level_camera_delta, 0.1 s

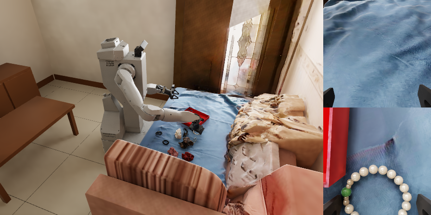R 322 1291 1489, 20 94 26, 78 1 -63, 81. L 178 1229 2024, 93 34 -13, -15 2 -99, 89. Base. Camera 1302, 0 56 83, 100 0 0

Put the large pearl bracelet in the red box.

R501500501500500500489
